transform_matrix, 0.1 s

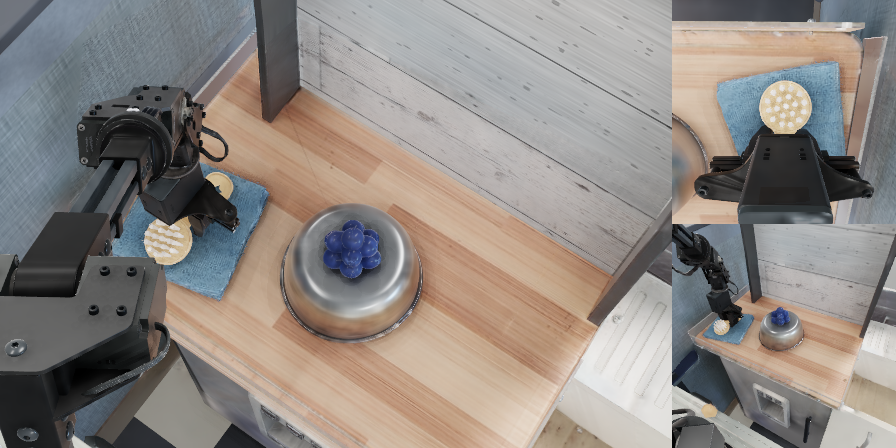R 283 186 24, -1 -1 -100, -4 100 -1, 21. Camera 80 -107 779, 32 23 -92, 58 -81 0
matrix: -0.999 -0.035 -0.008 0.283 -0.035 0.999 -0.010 0.186 0.008 -0.010 -1.000 0.024; gripper: 0.021

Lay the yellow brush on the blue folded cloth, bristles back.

matrix: -0.999 -0.035 0.000 0.284 -0.035 0.999 -0.005 0.187 0.000 -0.005 -1.000 0.030; gripper: 0.056
